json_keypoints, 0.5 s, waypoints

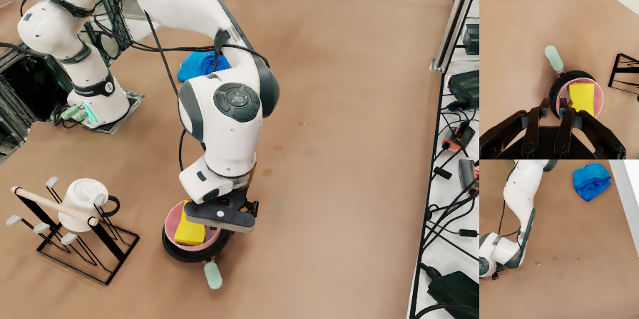R 595 -297 63, -21 -7 -97, -94 -25 22, 20. Camera 867 -608 730, -35 56 -75, 91 41 -13
{"arm": {"points": [620.8, -288.8, 180.1, 614.2, -292.0, 58.7, 576.7, -302.1, 67.6]}}

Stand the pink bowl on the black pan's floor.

{"arm": {"points": [620.9, -285.0, 271.0, 632.3, -282.3, 144.5, 554.3, -303.9, 164.5]}}
